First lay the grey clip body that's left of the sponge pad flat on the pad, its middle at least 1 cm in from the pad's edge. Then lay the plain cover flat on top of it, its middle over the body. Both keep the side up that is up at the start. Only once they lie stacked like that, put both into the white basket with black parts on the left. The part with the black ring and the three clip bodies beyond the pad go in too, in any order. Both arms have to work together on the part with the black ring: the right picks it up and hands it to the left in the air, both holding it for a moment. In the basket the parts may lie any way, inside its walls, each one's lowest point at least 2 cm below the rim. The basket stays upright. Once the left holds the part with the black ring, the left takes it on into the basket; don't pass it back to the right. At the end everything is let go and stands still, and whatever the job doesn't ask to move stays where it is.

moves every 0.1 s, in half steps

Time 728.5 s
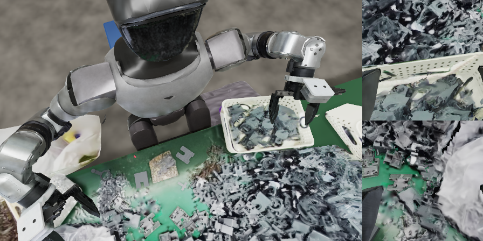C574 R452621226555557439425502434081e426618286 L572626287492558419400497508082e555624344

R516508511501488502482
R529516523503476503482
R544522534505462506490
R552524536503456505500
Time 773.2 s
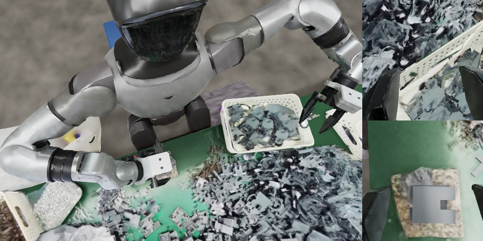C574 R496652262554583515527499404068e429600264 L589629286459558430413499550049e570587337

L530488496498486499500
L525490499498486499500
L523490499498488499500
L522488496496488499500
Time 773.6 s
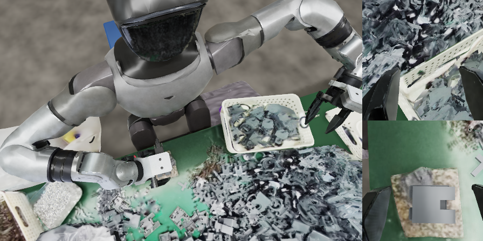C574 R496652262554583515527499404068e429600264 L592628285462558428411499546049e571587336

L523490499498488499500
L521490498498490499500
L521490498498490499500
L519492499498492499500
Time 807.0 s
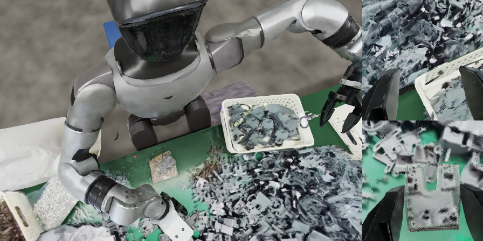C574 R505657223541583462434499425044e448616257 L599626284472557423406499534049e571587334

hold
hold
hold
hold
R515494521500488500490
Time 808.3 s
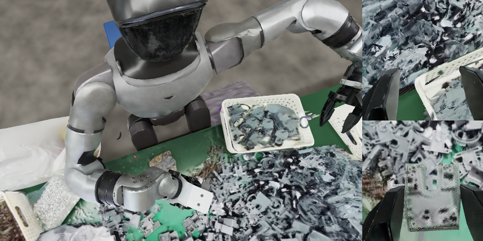C574 R518649241554582479467498406044e453614254 L599626284472557423406499534049e571587334

R535490567501464502490
R530492559502468501490
R529494559503470503490
R533490566503466503490
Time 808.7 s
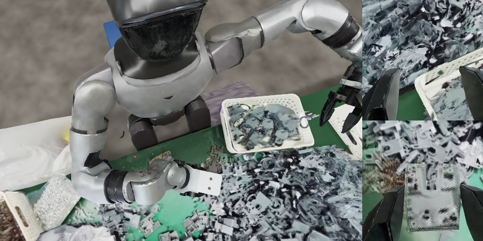C574 R524646251557582490485497401044e458613253 L599626284472557423406499534049e571587334

R529492559504470501490
R527496556501470502490
R536494563501466502490
R532494553501470502490
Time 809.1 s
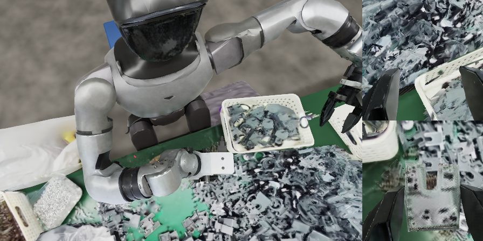C574 R530643260559581500503498400044e465612251 L599626284472557423406499534049e571587334

R530500546501474502490
R538498553501470502490e549478496
R538498547499474502490e545476497
R543502546501484502490
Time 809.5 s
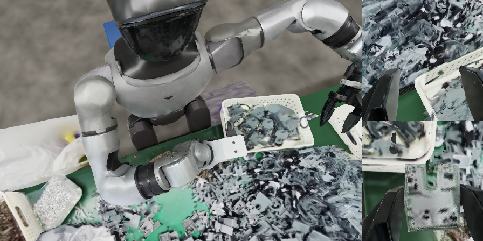C574 R538642269557581511522497403044e475608251 L599626284472557423406499534049e571587334

R550506550503490503490
R561502556502490501490
R544504534
R547506531499496502490
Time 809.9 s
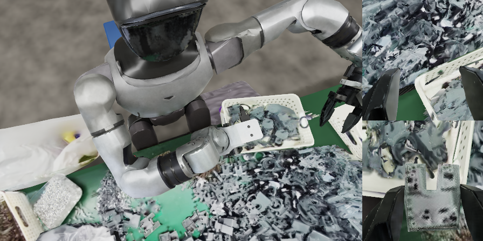C574 R547641278556581515529498404044e485607254 L599626284472557423406499534049e571587334

R557506534499494502490
R567508547501492502490
R548510527499496502490
R546528522500498500490
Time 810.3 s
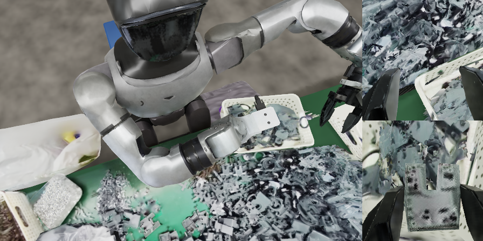C574 R557642285555582518533499406044e495604260 L599626284472557423406499534049e571587334

R548542522500496500490
R552546528
R541540516498498499490
R527540508
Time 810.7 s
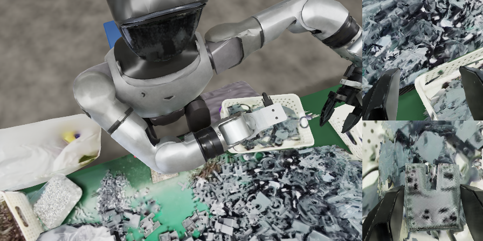C574 R564648290554582520536500407044e500604265 L599626284472557423406499534049e571587334

R518538501
R512536501
R510532503
R507526504
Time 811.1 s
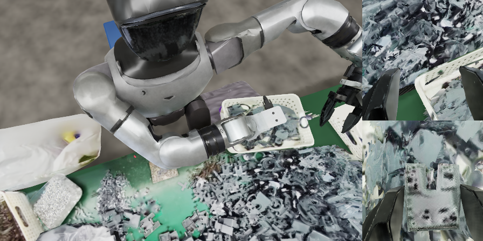C574 R566653290554582520535499406044e501605268 L599626284472557423406499534049e571587334

R505524504
R505522504
R505522506
R505522506
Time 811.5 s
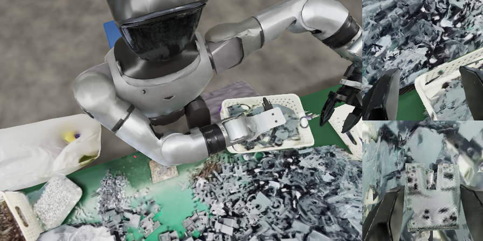C574 R567656290555582519535499406044e502606269 L599626284472557423406499534049e571587334

R503518505
R501512502498498499514
R499508504498498499512
R499506504499498502510
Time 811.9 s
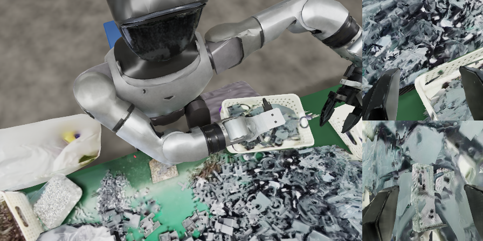C574 R568657290555581519535499406054e502607270 L599626284472557423406499534049e571587334

R498506506
R499506504
R499504504
hold
